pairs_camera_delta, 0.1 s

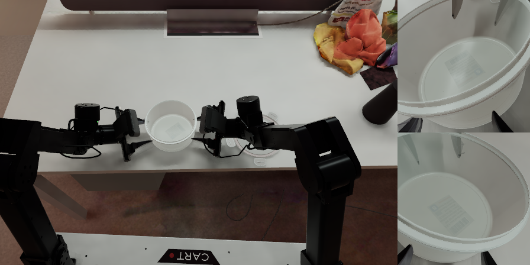R -4 -11 873, -89 1 46, 13 -96 26, 59. L -164 -1 869, 83 -6 55, 24 94 -26, 61. Camera 793, 2 -49 -87

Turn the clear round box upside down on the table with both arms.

R: position x=-4 y=-2 z=-10 rotation rx=-1.7 ry=-1.1 rz=-0.5 grip=+1 | L: position x=+5 y=-3 z=-10 rotation rx=-1.9 ry=+1.5 rz=+0.3 grip=-1
